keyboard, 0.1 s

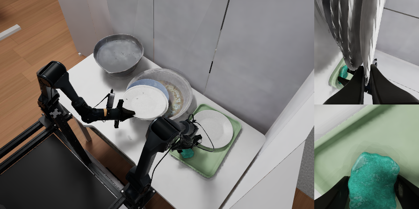R 140 1178 513, 1 100 0, 91 -1 41, 59. L -124 1061 650, 91 34 23, 24 -89 38, 7. Camera 1198, 0 83 55, 100 0 0

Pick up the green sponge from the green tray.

R> x20 L> x7
